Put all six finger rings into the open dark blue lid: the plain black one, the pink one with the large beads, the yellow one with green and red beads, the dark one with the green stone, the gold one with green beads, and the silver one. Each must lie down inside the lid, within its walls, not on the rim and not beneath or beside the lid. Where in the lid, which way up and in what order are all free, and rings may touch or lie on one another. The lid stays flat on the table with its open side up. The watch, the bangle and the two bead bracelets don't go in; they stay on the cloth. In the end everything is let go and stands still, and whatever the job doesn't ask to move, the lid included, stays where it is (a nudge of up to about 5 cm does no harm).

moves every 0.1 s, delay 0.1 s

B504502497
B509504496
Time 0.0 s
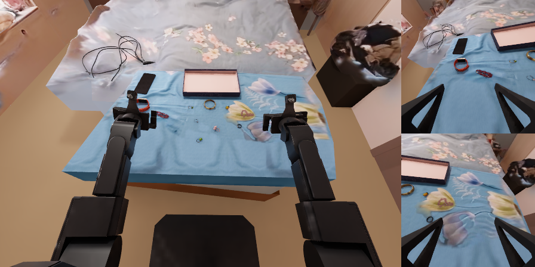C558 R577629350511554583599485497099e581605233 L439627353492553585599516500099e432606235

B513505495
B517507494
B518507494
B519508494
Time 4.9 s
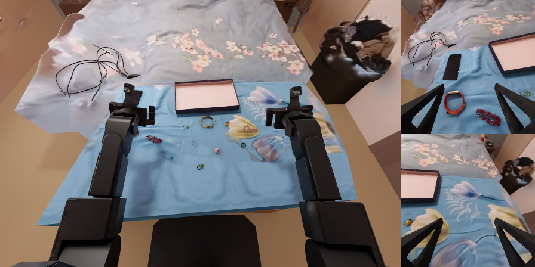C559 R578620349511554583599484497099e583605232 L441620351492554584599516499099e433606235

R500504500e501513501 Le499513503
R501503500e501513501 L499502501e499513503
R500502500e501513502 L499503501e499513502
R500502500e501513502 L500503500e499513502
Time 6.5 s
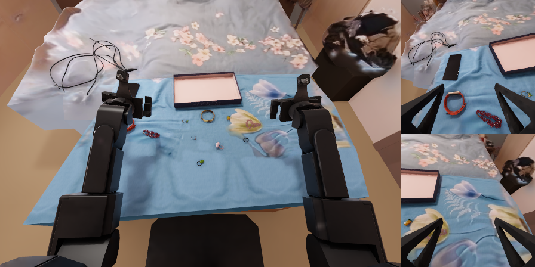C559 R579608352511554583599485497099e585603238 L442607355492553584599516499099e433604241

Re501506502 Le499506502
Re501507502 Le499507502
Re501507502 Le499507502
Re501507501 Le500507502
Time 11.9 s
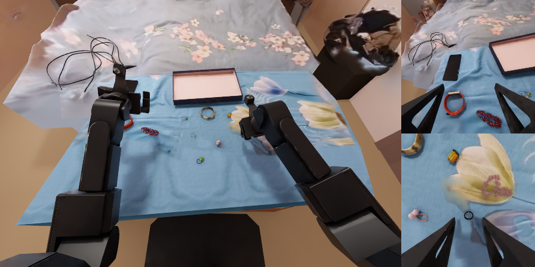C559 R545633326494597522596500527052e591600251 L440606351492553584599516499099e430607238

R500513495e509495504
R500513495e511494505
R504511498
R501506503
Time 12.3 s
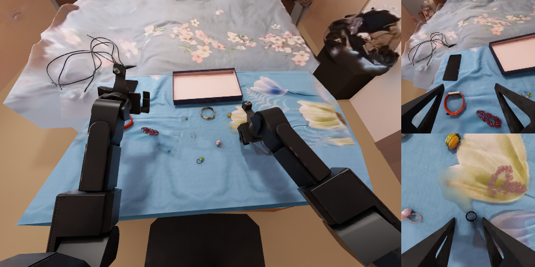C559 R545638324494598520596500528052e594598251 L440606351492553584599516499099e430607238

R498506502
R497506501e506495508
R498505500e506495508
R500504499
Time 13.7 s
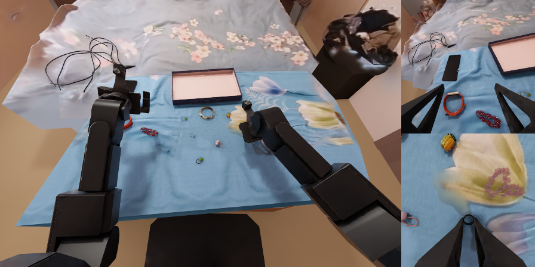C559 R545639325494598521596500529020e596596253 L440606351492553584599516499099e430607238

R499500498
hold
R499501499
R499502499
R500500500
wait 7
R499493500
R499486501
R498468512503500501490
R497451524506500501490e510481529
R494451551510500502490e504474545
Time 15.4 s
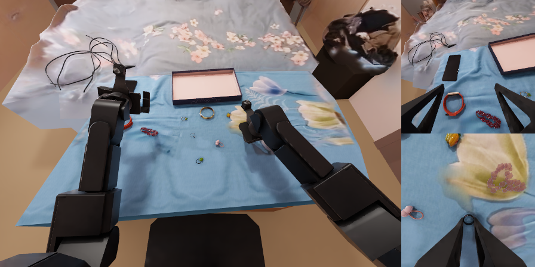C559 R544634324493598517596502528020e595595256 L440606351492553584599516499099e430607238

R493460568511498500490
R490484569507501501490
R486498568506501502490
R487503567505501502490e474476545
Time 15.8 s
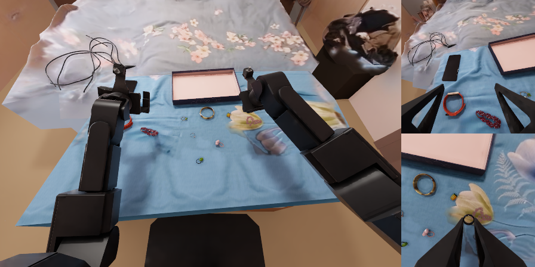C559 R542621349491594532596500529020e594586272 L440606351492553584599516499099e430607238

R492500570505502501490e473470546
R494501568506502499490
R490504564505502501490
R492519546503502501490
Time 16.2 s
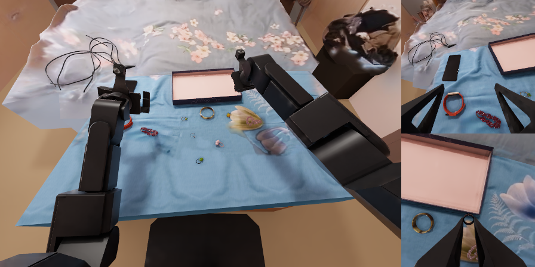C559 R537621376487590542595500530020e583577287 L440606351492553584599516499099e430607238

R499528535503503500490
R504533518503502500490
R505534506502502499490
R504521502502501499514
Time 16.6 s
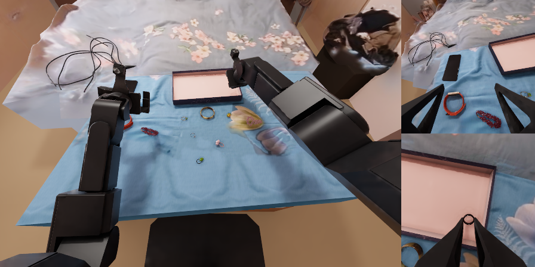C559 R535630388485586549596501528020e573571295 L440606351492553584599516499099e430607238

R499514499500500499514
R496506501501499499511
R496501502
R496499502
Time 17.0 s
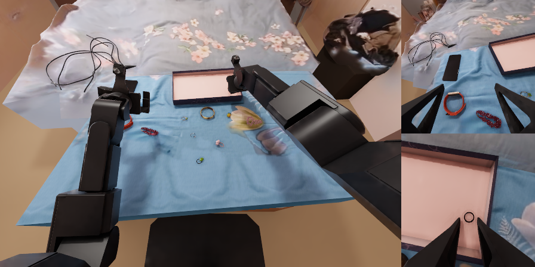C559 R536636388485585550596501527032e572572295 L440606351492553584599516499099e430607238

R497498502
R497498502
R497498502
R497498502
R498499502
hold
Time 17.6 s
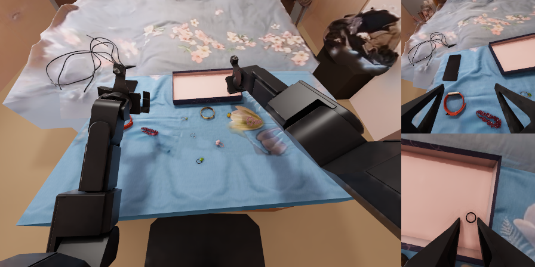C559 R535636388485586550596500528032e571572295 L440606351492553584599516499099e430607238

hold
R500498502
R500498502
R500498502
hold
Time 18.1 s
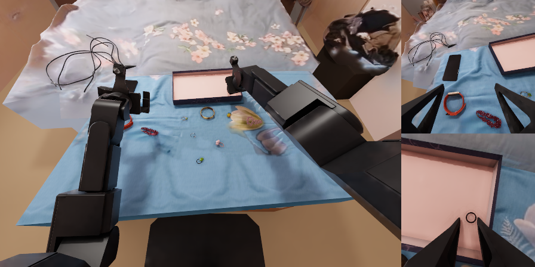C559 R535636388486586550596500528032e571572295 L440606351492553584599516499099e430607238

hold
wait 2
R500493498499500500500
R500486497
R496471486498499500519
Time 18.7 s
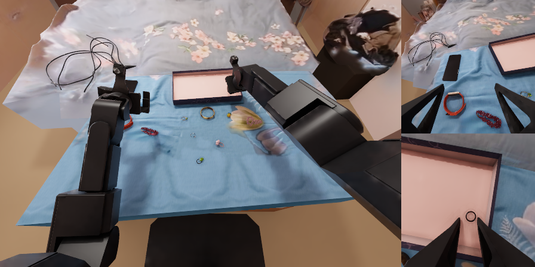C559 R535634388486587548596500528032e572572295 L440606351492553584599516499099e430607238

R499463473495500499519
R497473454496498500510
R491485440495497500500
R489503437494497499500
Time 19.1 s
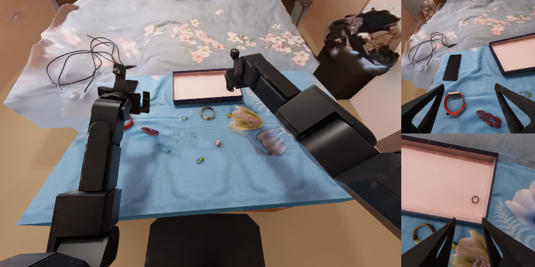C559 R534623375489591539596500527050e579577289 L440606351492553584599516499099e430607238

R489512444494497499500
R493519460493497499500
R498524473494498498500
R503522485495500498500
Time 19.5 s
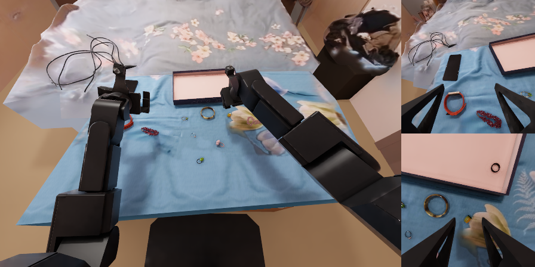C559 R529628356490595531595501530050e583585280 L440606351492553584599516499099e430607238

R504519489495500498500
R504513493496500499500
R503509495
R503507496
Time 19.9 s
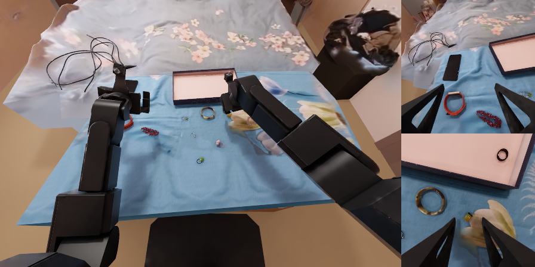C559 R530632354492596527595500530050e583586279 L440606351492553584599516499099e430607238

R503507496
R503506496
R503506496
R502506496
R501505497
R501503498
hold
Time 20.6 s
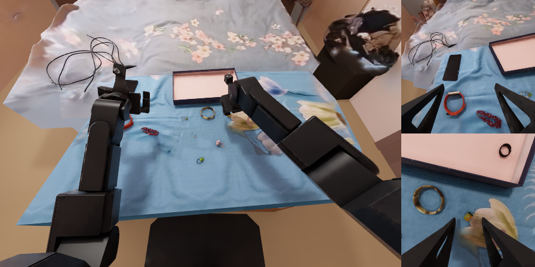C559 R530633353492596526595500530050e583586279 L440606351492553584599516499099e430607238

hold
R499504499
R498508498
R499511497
R499512497
R499512498499501500500
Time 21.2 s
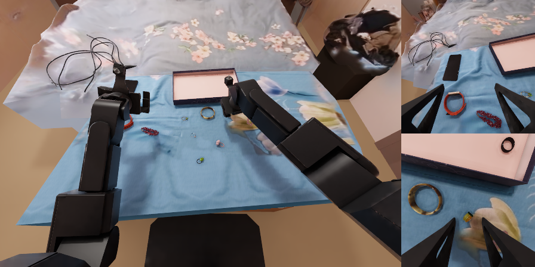C559 R531636352492596526595500530050e583587278 L440606351492553584599516499099e430607238

R499510499e501498503
R498509499e501497504
R500504501
R499503501
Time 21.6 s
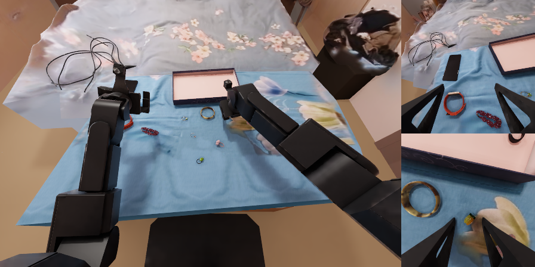C559 R530639352492596525596501529051e582587278 L440606351492553584599516499099e430607238

R500502501
R501502501
R501502501500500500460
R500501501500500500460
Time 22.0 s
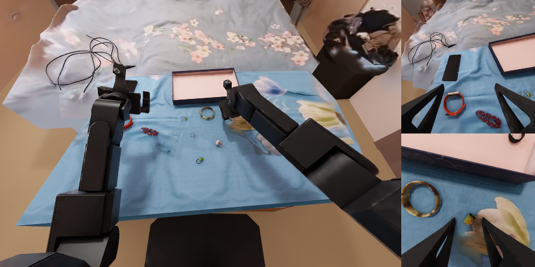C559 R530639352492596525596501529044e582586279 L440606351492553584599516499099e430607238

R499501499500499500470
R498502498500499500487
R498502499500499500487
R498502498500499500487
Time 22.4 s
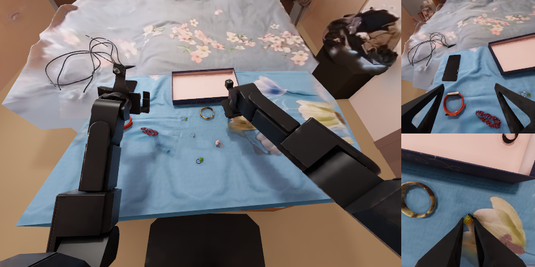C559 R531639352492596526596500529019e583586279 L440606351492553584599516499099e430607238

R498502498
R498502498
R498502498
R498501498
R500500500
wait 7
R499492500
R499485501501501500490
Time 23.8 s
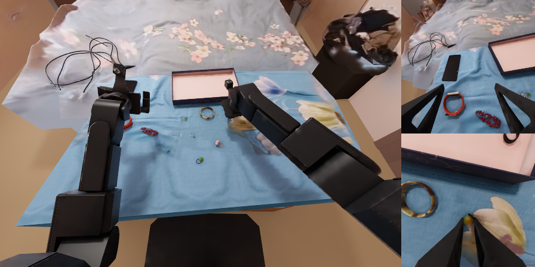C559 R531639352492597525595500530019e583586279 L440606351492553584599516499099e430607238

R497466511504501502490
R497451520507500502490
R498451547510500503490
R499461566511501503490
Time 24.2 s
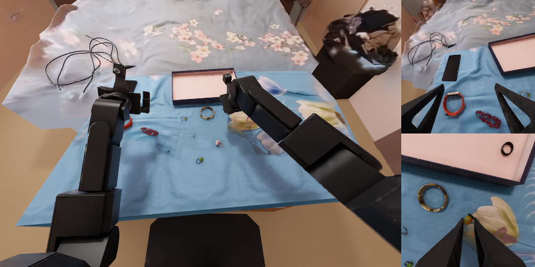C559 R528629354490596527595501532019e582583282 L440606351492553584599516499099e430607238

R503484570508504503490
R497500565507504503500
R500519548504504502506
R505530535503504502506
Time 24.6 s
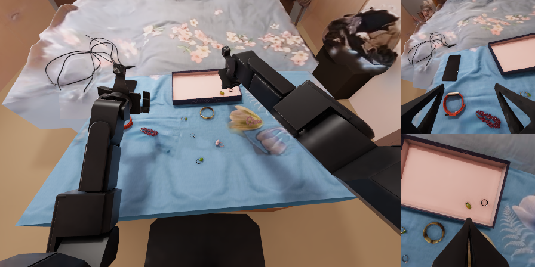C559 R526622380486590542594499533000e576573293 L440606351492553584599516499099e430607238

R500500500500500500505
R500500500500500500505
R490490512508497504505
R508502508
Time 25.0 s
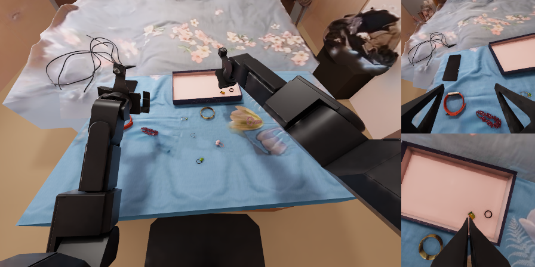C559 R524626384483588545593500535002e571571296 L440606351492553584599516499099e430607238

R503499504
R500496504
R500495504
R499495504
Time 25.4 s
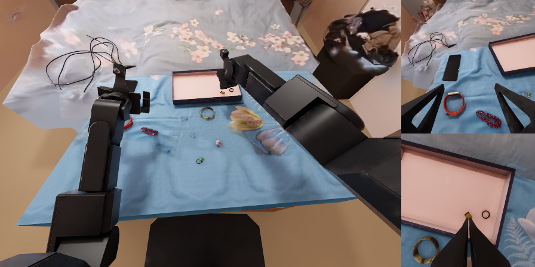C559 R526627385484588544594500534002e571570297 L440606351492553584599516499099e430607238

R500501504500499500529
R501509503499496499529
R504520501498495498516
R506527500497495498500
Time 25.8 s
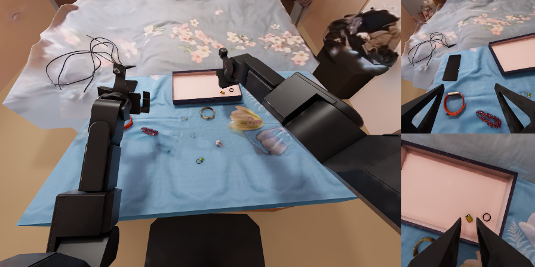C559 R525628386482588544592500538029e569569298 L440606351492553584599516499099e430607238

R506527498496496497500
R506523497496496496500
R504515499498497497500
R505510500
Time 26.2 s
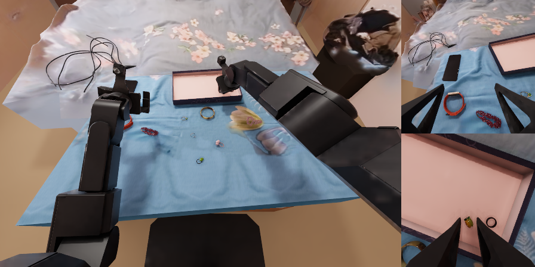C559 R525636386480590539590501544030e565566300 L440606351492553584599516499099e430607238

R503506499
R502504499
R501503499
R501502499
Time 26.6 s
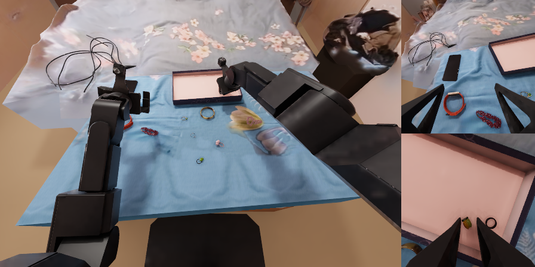C559 R526637386480590539590501544030e564564301 L440606351492553584599516499099e430607238

R501502499
R500502499
R501503499
R501503499
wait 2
R500503500
R500505500
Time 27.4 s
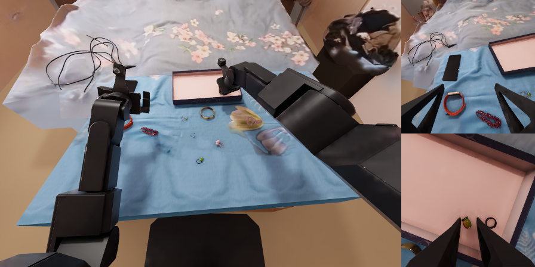C559 R526637386481590539590500544030e564564301 L440606351492553584599516499099e430607238

R500507499
R500507499499500500478
R500506498499500500478
R503506498498501499490
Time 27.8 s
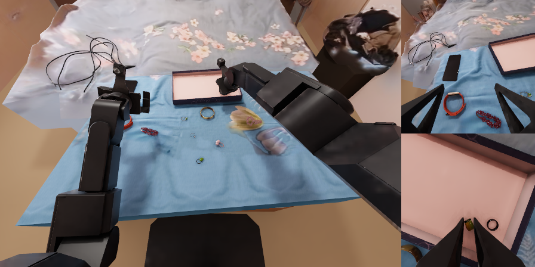C559 R525638386480590539589500545018e563564301 L440606351492553584599516499099e430607238

R503505498499501499493
R502505498499501499493
R501503499500500500493
R501503499
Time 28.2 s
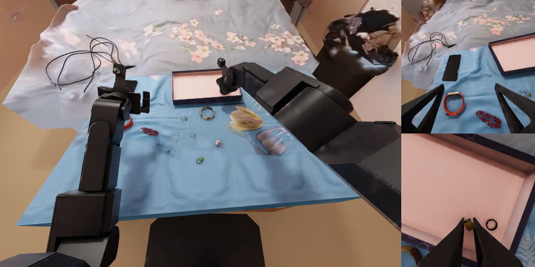C559 R526638387481590539589500545017e563564301 L440606351492553584599516499099e430607238

R502504498
R502504498
R501504499
R500500500
R500500500
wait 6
R499496501501501501490
R500491501502502501490
R496480501505503503490
R499471502507505504490
R499479508508505506490
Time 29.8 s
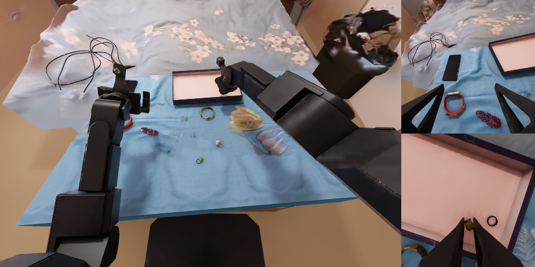C559 R525635385484590541591498541017e565567300 L440606351492553584599516499099e430607238

R496490513509505506490
R501507509505505504490
R499518502501503503490
R498517498
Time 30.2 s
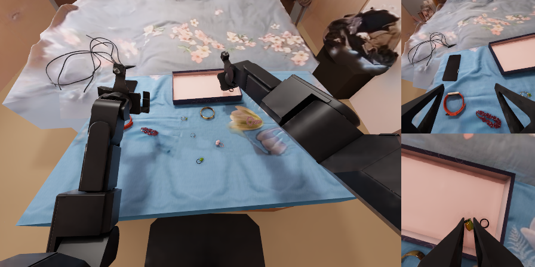C559 R526632389483584551594498535016e568569298 L440606351492553584599516499099e430607238

R499511498
R499504501501501502515
R499502501500501501515
R498501500500501501513
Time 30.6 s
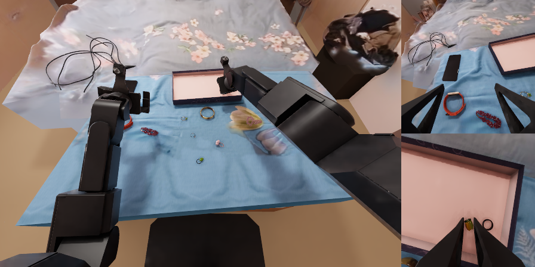C559 R526636389483585551594499534023e566569298 L440606351492553584599516499099e430607238

R498500501
R497499501
R497499501
R497500501
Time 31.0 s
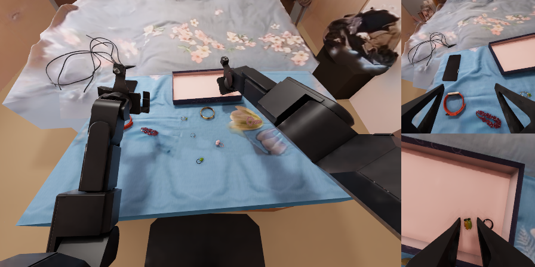C559 R526637389483585551594499533031e566569298 L440606351492553584599516499099e430607238

R498500500
hold
hold
hold
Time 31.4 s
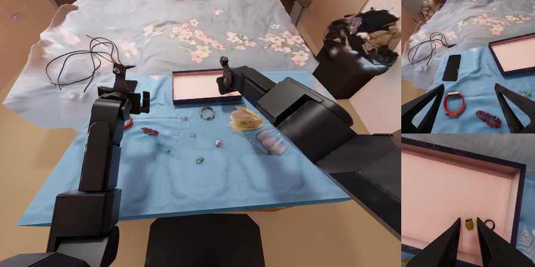C559 R526637389482584551594500533031e565569298 L440606351492553584599516499099e430607238

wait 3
R501492499
R500484498
R496467485499497500528
R500456472497497499528
